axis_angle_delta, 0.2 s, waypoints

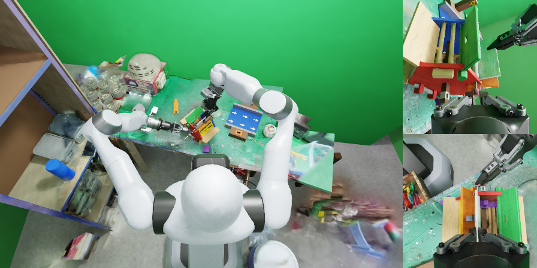R 549 -19 187, -17 22 -96, 71 70 4, 4. L 485 63 153, -9 -95 -30, -27 -27 92, 12. Camera -128 30 1247, 48 -2 -88, -2 -100 1

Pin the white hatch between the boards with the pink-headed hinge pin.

right gripper: 0.0
left position: 0.1 -0.1 0.0; rotation: 0.23 0.29 -0.93 0.1; gripper: 0.9
